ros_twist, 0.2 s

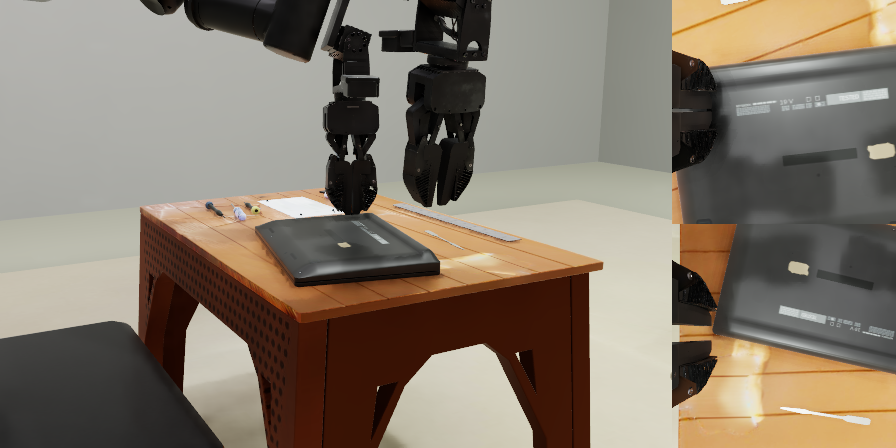R 397 -294 102, 0 13 -99, 100 0 0, 13. L 411 -53 46, -3 -8 -100, -94 33 0, 3. Camera -176 -1091 284, 46 86 -22, 88 -48 -1

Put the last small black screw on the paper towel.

right_twist: {linear: {x: 0.000, y: 0.000, z: 0.000}, angular: {x: 0.00, y: 0.00, z: 0.00}}
right_gripper: {position: 0.014}
left_twist: {linear: {x: -0.001, y: 0.001, z: 0.020}, angular: {x: 0.00, y: 0.00, z: 0.00}}
left_gripper: {position: 0.000}
